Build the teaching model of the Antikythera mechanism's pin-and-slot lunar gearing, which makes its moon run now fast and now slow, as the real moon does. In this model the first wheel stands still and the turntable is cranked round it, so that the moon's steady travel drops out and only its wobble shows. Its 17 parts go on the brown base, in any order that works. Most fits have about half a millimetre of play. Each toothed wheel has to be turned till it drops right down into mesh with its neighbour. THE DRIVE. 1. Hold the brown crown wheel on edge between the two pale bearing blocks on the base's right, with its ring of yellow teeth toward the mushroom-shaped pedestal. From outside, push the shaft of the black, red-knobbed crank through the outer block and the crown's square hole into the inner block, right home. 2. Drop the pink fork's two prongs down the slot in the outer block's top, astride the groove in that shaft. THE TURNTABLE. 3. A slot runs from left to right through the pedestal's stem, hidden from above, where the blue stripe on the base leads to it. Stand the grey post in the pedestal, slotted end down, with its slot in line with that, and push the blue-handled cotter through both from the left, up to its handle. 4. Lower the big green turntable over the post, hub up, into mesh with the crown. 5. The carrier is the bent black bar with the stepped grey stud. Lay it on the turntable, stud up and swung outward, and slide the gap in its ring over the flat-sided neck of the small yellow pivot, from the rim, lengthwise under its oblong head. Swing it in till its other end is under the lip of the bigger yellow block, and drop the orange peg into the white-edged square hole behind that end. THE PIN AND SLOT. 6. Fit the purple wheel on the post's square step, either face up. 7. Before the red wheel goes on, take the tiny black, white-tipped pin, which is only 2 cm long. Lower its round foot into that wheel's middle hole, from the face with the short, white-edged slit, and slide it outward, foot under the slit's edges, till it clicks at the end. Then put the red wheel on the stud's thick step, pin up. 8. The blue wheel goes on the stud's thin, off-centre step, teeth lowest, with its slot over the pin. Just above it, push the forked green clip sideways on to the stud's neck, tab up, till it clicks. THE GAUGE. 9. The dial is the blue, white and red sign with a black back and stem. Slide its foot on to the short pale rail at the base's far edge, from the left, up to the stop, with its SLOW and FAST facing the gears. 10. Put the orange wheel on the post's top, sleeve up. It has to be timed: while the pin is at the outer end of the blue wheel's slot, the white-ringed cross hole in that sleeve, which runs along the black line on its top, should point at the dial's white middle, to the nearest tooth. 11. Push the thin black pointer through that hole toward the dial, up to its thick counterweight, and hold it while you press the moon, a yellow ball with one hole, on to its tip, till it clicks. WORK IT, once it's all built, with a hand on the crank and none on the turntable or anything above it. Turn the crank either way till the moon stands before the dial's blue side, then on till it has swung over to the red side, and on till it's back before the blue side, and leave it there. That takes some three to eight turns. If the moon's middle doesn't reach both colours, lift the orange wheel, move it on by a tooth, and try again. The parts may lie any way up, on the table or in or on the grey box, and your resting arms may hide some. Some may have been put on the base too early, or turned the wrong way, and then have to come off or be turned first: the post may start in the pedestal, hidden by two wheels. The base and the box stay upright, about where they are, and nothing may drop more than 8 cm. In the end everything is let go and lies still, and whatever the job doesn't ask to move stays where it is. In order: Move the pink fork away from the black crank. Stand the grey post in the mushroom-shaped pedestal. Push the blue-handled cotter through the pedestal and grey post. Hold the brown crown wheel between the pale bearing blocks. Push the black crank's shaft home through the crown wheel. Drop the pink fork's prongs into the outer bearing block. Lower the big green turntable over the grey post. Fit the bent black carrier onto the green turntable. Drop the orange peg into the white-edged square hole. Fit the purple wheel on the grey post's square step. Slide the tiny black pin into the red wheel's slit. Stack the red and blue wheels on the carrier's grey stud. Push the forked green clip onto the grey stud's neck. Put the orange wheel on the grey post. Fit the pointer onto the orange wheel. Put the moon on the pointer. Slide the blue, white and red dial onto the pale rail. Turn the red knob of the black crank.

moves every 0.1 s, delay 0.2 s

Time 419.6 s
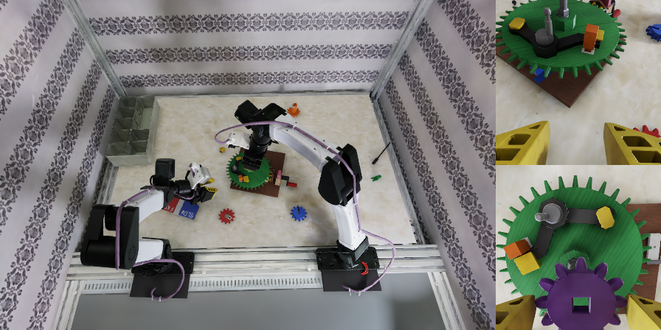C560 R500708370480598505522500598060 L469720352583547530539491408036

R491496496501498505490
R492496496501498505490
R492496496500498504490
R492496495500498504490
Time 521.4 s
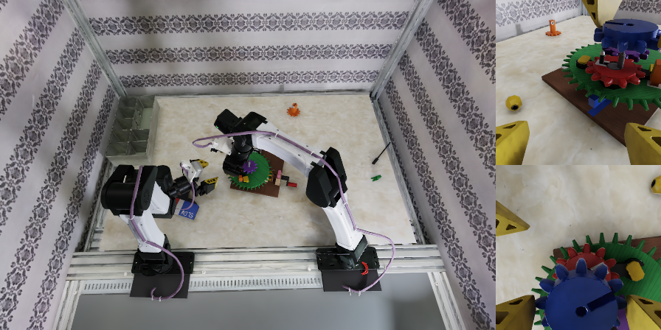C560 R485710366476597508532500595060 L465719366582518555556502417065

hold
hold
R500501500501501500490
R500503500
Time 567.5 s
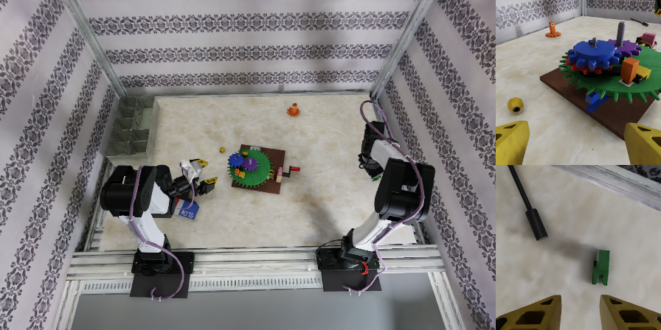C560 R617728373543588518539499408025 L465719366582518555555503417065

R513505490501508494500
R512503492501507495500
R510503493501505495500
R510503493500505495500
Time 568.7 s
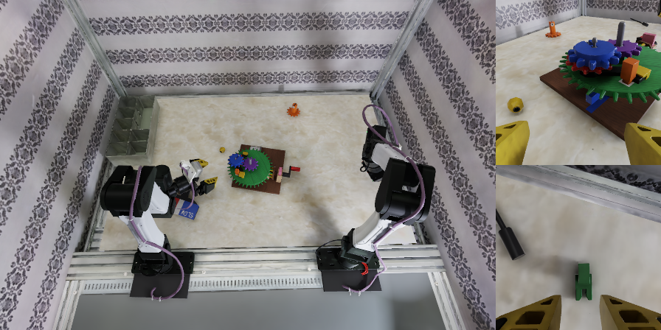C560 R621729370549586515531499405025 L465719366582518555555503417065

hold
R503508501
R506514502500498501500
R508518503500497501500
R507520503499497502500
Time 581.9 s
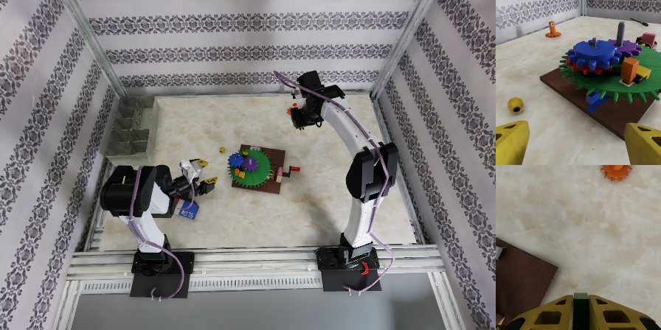C560 R539698404486591539594499535009 L465719366582518555555503417065

R457518494497481501492
R453519493497479501492
R451518493498478501492
R456518495498480501492
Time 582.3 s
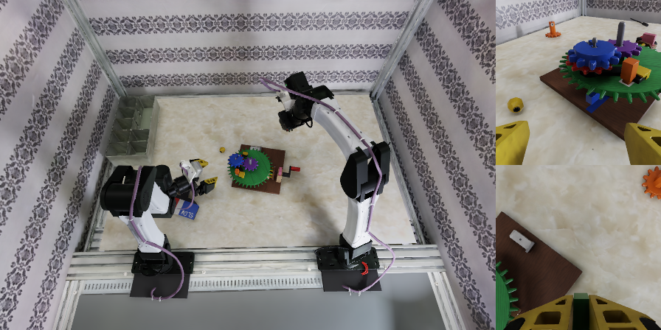C560 R529698402480591537587500549009 L465719366582518555555503417065

R453520490498479501492
R451521489498478501492
R456520490498481501492
R452520488499479502492
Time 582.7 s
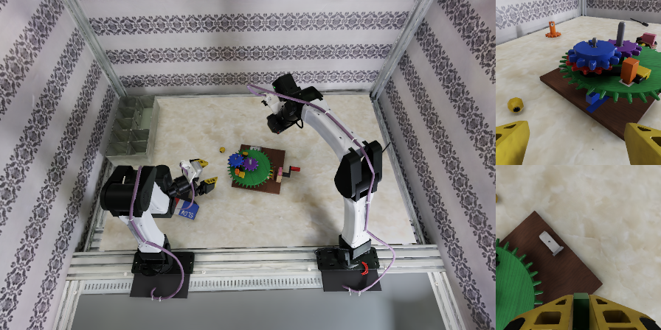C560 R518698399473590533576499565009 L465719366582518555555503417065

R451520486499478502492
R455520488499480502492
R452520487499479503492
R450520484500478503492
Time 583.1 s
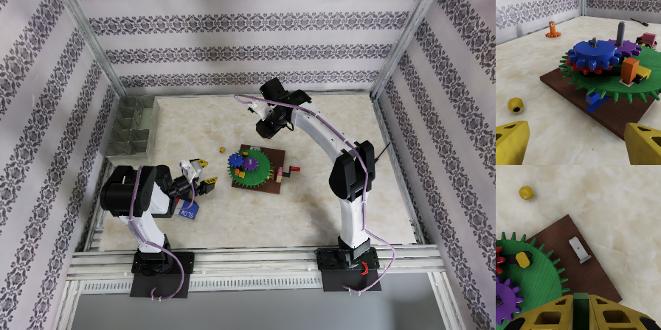C560 R505700394466590528562499579009 L465719366582518555555503417065

R454519486500480503492
R451519483500479503492
R450518482501478504492
R455519484501480504492
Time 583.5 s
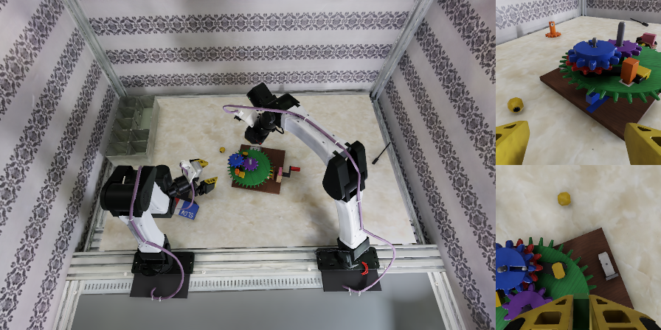C560 R496701388461589522548499587009 L465719366582518555555503417065

R455519481500480504492
R456519483500481504492
R458518484500483504492
R467518488500487503492
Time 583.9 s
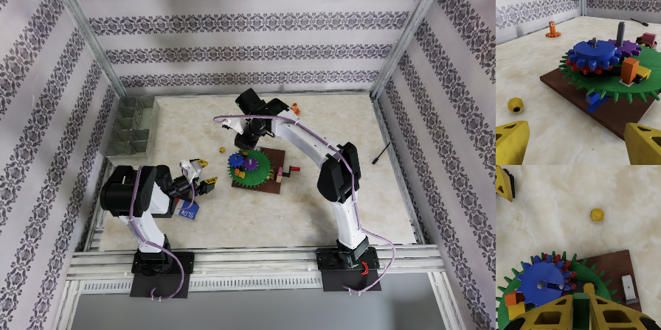C560 R487702382456588517533498594009 L465719366582518555555503417065

R471519490500489503492
R472519492500490503492
R472521492500490503492
R474521493499492503492
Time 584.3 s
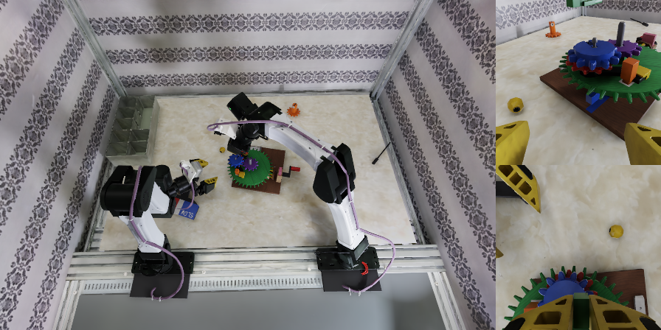C560 R481702379454588514524497597009 L465719366582518555555503417065

R479522495499494503492
R484524497498495502492
R487528497498496502492
R490532496497496501492
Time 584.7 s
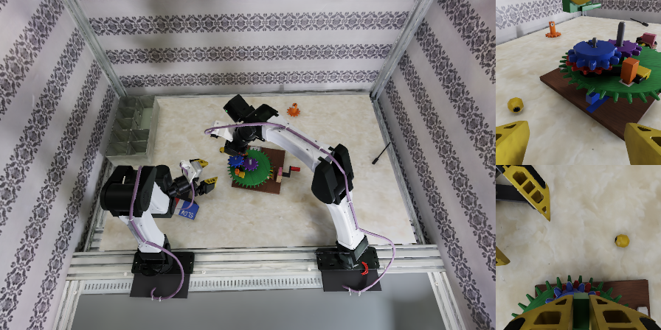C560 R478702378452587514520496598009 L465719366582518555555503417065

R491533495496496500492
R491526496497497501492
R489522497498497502492
R490522497497497501492
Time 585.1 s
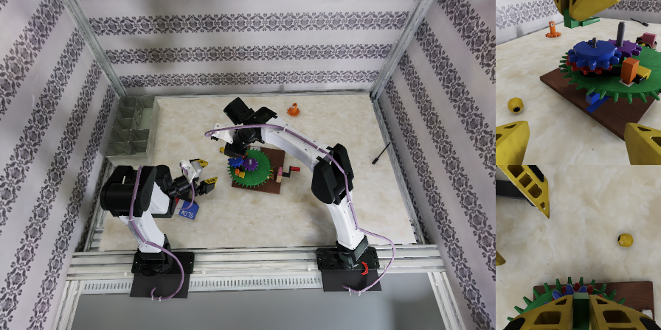C560 R479705378453587513520496598009 L465719366582518555555503417065

R491520497497497501492
R490519497497497501492
R490519497497497501492
R492519497497497501492
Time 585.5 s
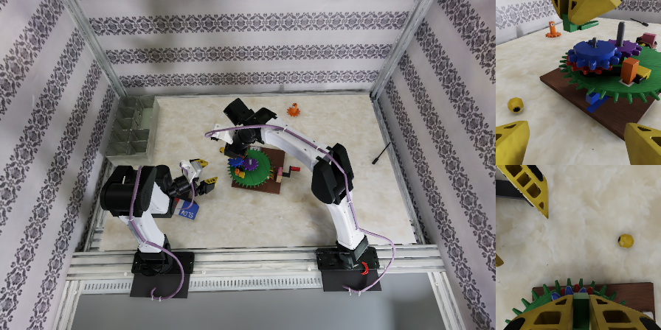C560 R478706378452587513520497598009 L465719366582518555555503417065

R494518496498498500492
R496512496
R497503498
R498500499
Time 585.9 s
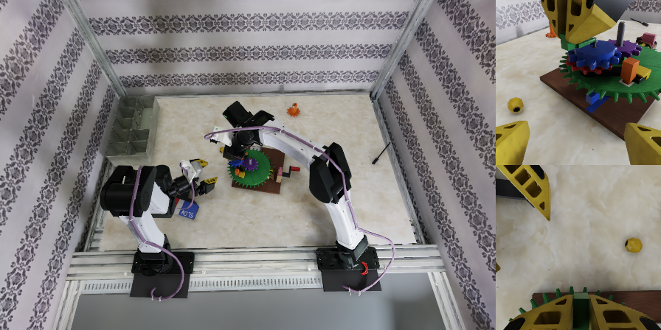C560 R477711377452587510518499598009 L465719366582518555555503417065

hold
hold
hold
R500500498
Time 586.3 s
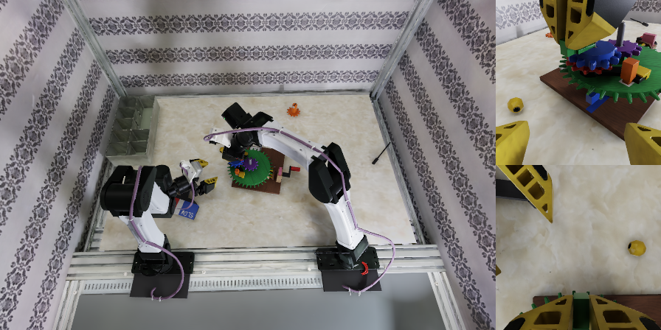C560 R476711377451587510517499598009 L465719366582518555555503417065

R499501496
R500502497
R502501498
R504500501
R506499502
R507499501
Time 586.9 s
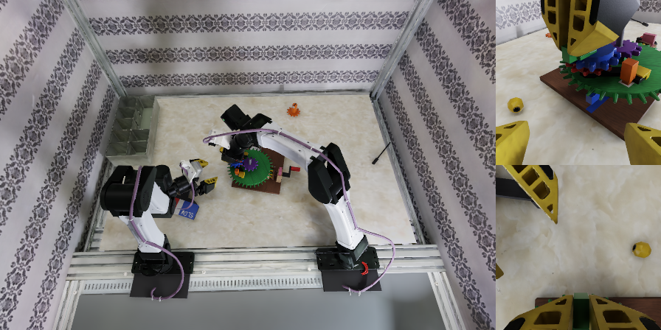C560 R475712376451586509517499599009 L465719366582518555555503417065

R508499501
R508499501
R509499501
R509499501
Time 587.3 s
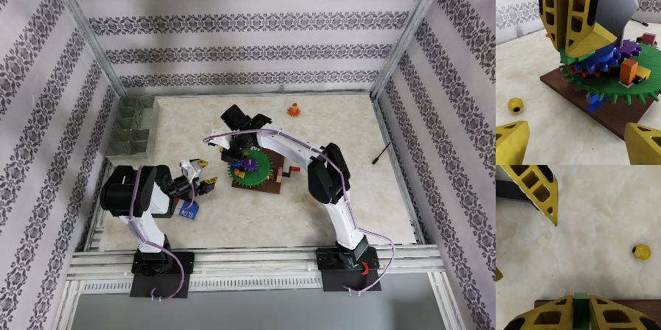C560 R475712376450586509516499599009 L465719366582518555555503417065

R509499500
R507499499
R507499499
R507499499
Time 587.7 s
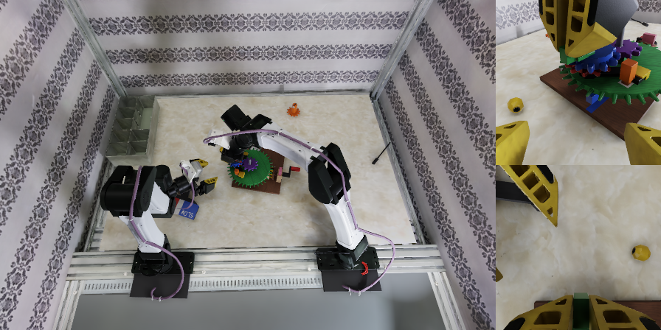C560 R475712376450586510516498599009 L465719366582518555555503417065

R507499499
R506499499
R505499500
R505499500
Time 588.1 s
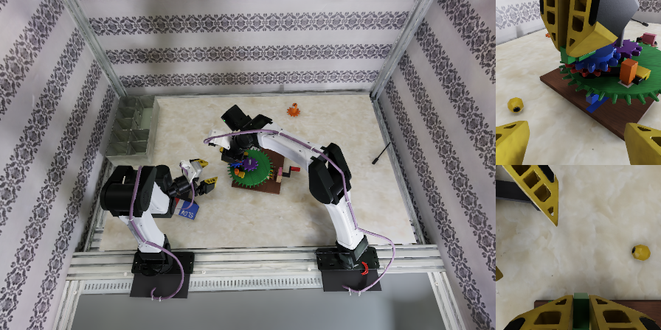C560 R475712376450586510516498599009 L465719366582518555555503417065

R504499500
R503499501
R502499501
R501499501
R500499502
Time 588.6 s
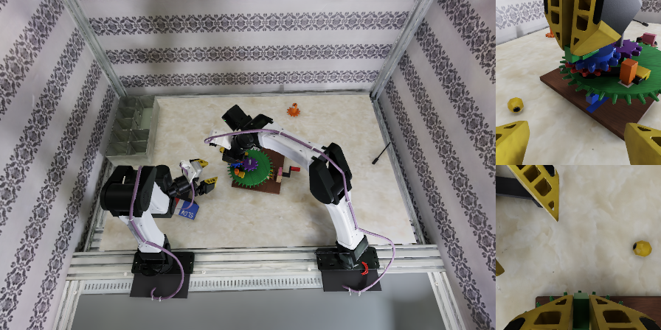C560 R476712375451586509516499599009 L465719366582518555555503417065

R500499502
R499498502
R499499501
R499498501
R499499501
R499499501
hold
R500498502500502500492
R501497502500503500492
R501497503
R501497503
R501497503
R501497503
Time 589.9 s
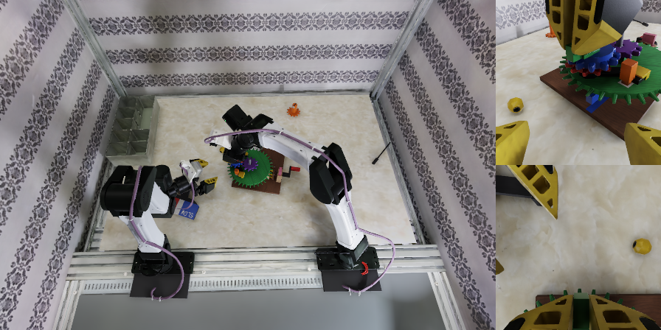C560 R477712376451587509517499598009 L465719366582518555555503417065

R501497503
R501497503
R501497503
R500497503
R499497502
R498498501
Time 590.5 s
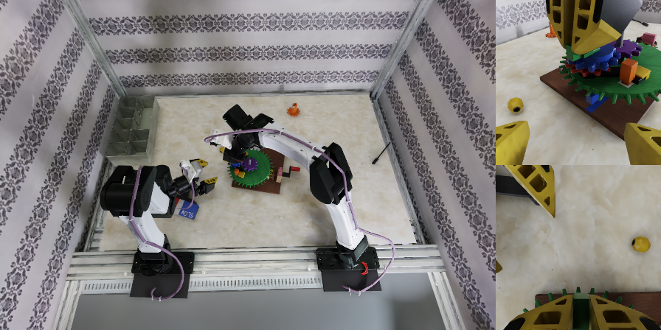C560 R477712376452587510519500598009 L465719366582518555555503417065

R498498501
R498498501
R498498501
R498498500
R498498500
R498498500
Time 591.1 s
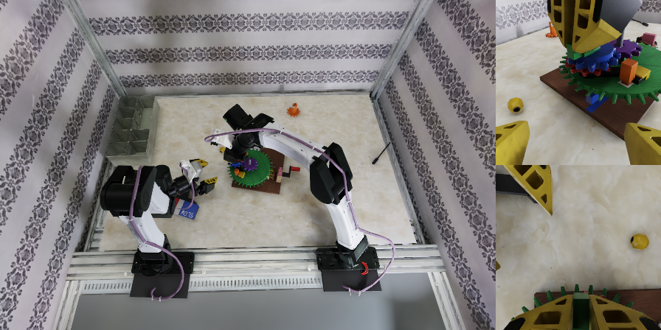C560 R478712376453587510520499598009 L465719366582518555555503417065

R497498500
R499498500501499501492
R500498500501498501492
R501498499
R502498499
R503499499
R504499498
R505499498
R506499497
R505499498
R504500498
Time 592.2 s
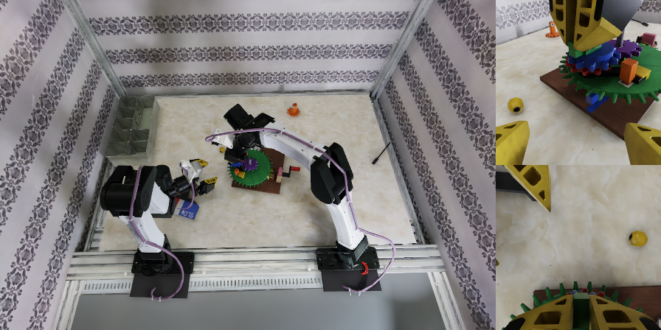C560 R479712376453588510520499598009 L465719366582518555555503417065

R503501498
R503501498
R502501498501498502492
R501500498501498502492
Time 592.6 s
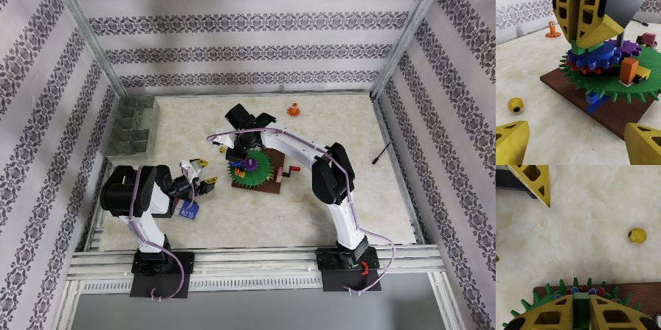C560 R480712376453588510520499598009 L465719366582518555555503417065

hold
hold
hold
hold
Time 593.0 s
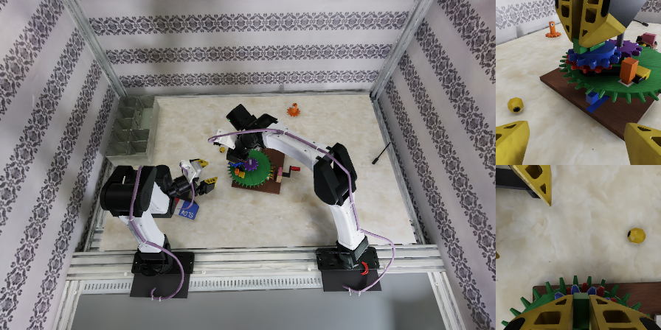C560 R480712376452587511519498598009 L465719366582518555555503417065

hold
hold
hold
R500501499500500500514
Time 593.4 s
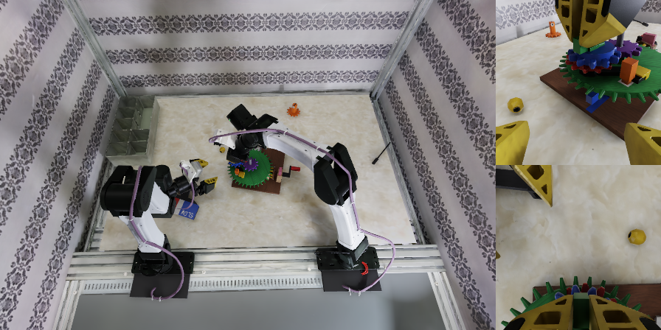C560 R480712376451587511519498598009 L465719366582518555555503417065

R500501499500500500511
R500500500500500500509
R498498500
R501492499500499500500
R505487497
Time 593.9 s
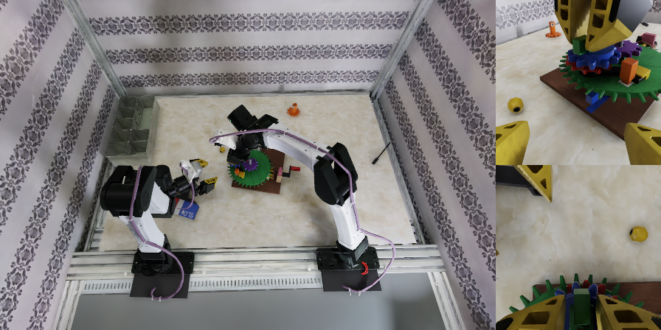C560 R481713376452587510519499598020 L465719366582518555555503417065

R509479496
R512471495
R511469496
R509470498
R504479499
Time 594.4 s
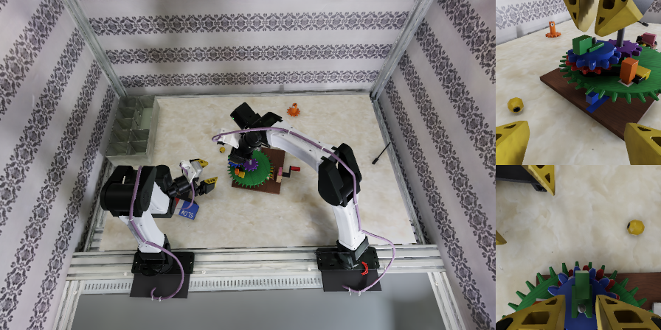C560 R485707375453587511519498598020 L465719366582518555555503417065

R501487498
R499493497
R498494498
R497493499
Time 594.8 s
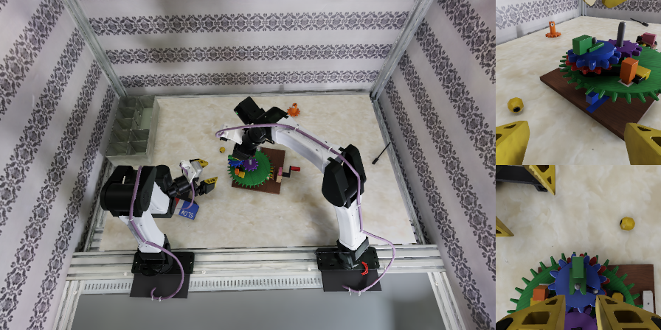C560 R486704375453588510519498598020 L465719366582518555555503417065

R496493499
R496493500
R497495500
R498499499
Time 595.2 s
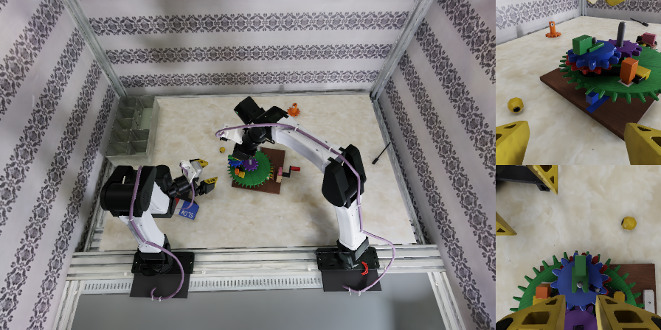C560 R486702375452587510518499598020 L465719366582518555555503417065

R499501499
hold
hold
hold
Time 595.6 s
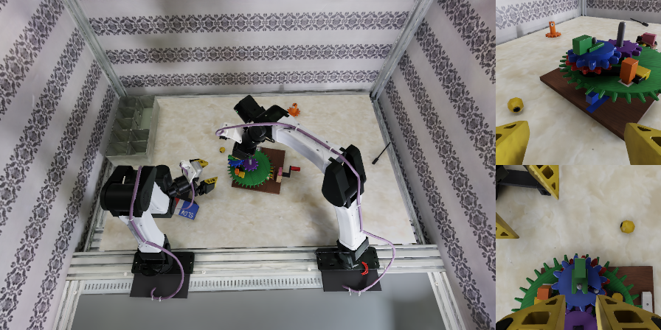C560 R486702375452587510518499598020 L465719366582518555555503417065

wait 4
R500502500
R504505514501507500515
R508508529502514501515
R508508529502514501508
R513512539503517501500
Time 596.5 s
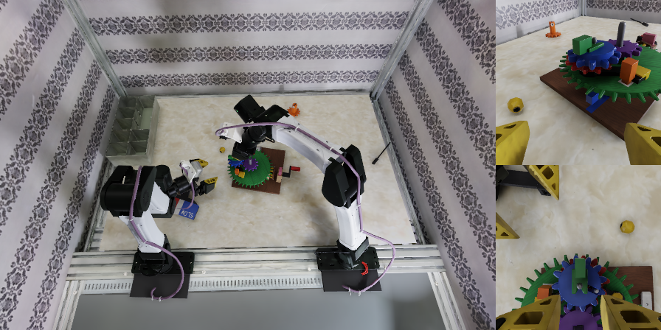C560 R486701375451587511520499598034 L465719366582518555555503417065

R516517545504519500500
R517520547503520499500
R520525550503521499500
R522528551502522499500
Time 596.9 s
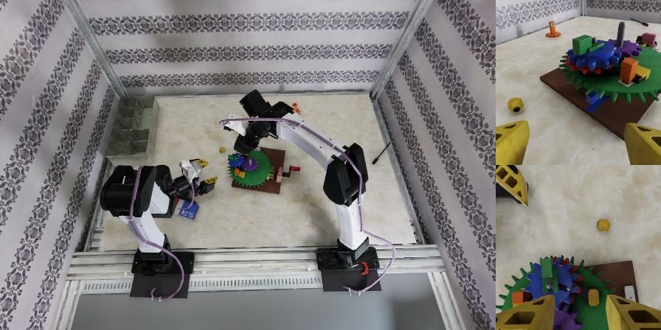C560 R490701386451584521535497594034 L465719366582518555555503417065

R521524549503521499500
R523523549503522500500
R525522549504522500500
R524521547504521500500
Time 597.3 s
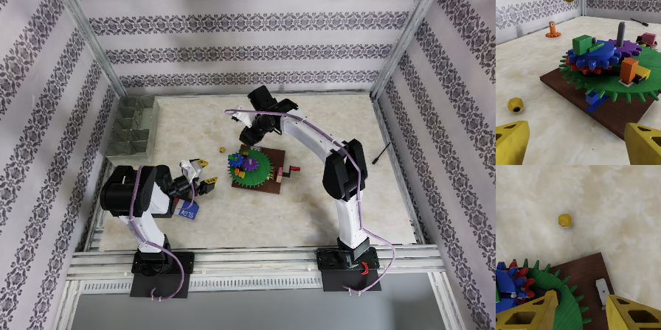C560 R495705396454584528549497587034 L465719366582518555555503417065

R527521548504522500500
R529523548504523500500
R528521546504522501500
R531520547505522501500
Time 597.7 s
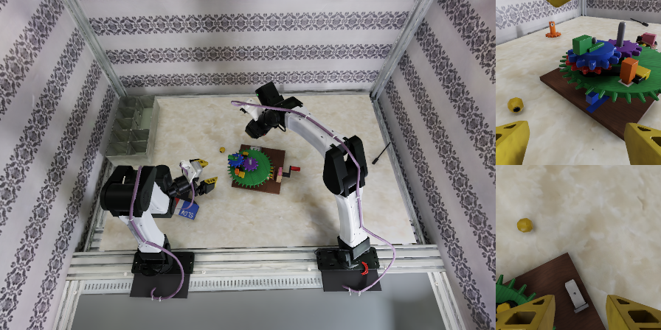C560 R502708407458583537563497578034 L465719366582518555555503417065

R533519547505522501500
R532519545505521501500
R534520544505522501500
R536519544506523502500
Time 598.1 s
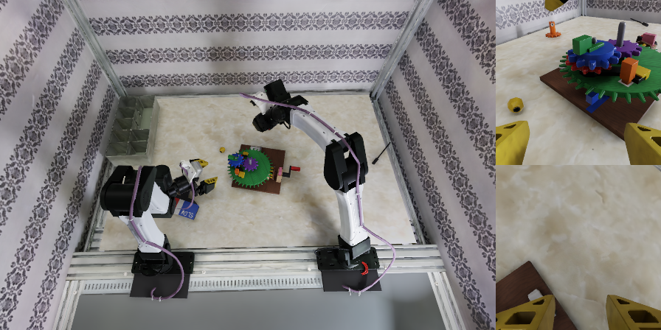C560 R511711418463581545575497566034 L465719366582518555555503417065

R535518542506522502500
R539519542506522502500
R541521541505522501500
R540521538505522501500
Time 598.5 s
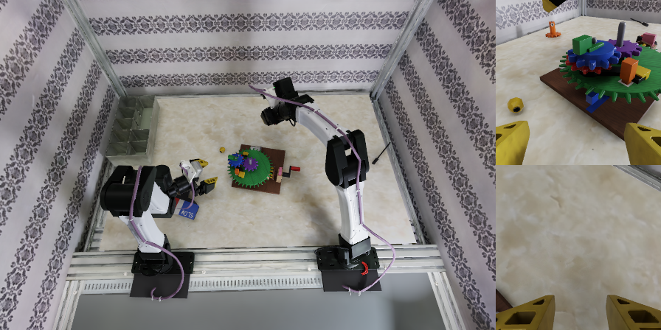C560 R520712427469578554585498553034 L465719366582518555555503417065

R542520537506522501500
R542517536506522502500
R542517535507522502500
R540519532506520501500
